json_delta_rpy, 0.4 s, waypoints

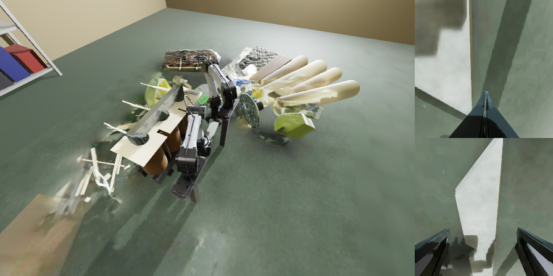R 136 -367 80, 0 2 -100, -100 -9 0, 98. L 62 -63 53, -25 -22 -94, -95 -12 28, 0. Camera -187 459 1076, 25 -53 -81, -90 -43 0

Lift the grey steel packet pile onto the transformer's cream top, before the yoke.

{"right": {"position": {"x": 1.8, "y": -1.9, "z": -2.9}, "rotation": {"roll": -0.8, "pitch": 0.0, "yaw": -0.1}}, "left": {"position": {"x": -4.3, "y": -0.2, "z": -1.4}, "rotation": {"roll": 0.1, "pitch": 0.6, "yaw": -0.9}}}
